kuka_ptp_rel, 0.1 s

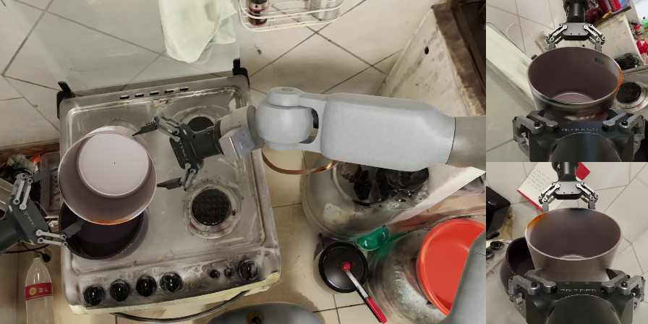R joints -141 -63 101 99 57 2 -23, 452 191 275, 6 89 -45, 81 21 54, 102. L joints 145 -21 -113 -113 -43 -6 56, 414 316 275, 55 -70 -46, -80 -27 -54, 102. Camera 153 46 1030, 33 -5 -94, -16 -99 0

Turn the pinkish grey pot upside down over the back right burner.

R: PTP_REL {A1 0.26, A2 1.12, A3 -0.35, A4 1.39, A5 -1.76, A6 0.15, A7 1.72}
L: PTP_REL {A1 -0.18, A2 -0.27, A3 0.24, A4 -1.15, A5 1.31, A6 -0.59, A7 -1.70}
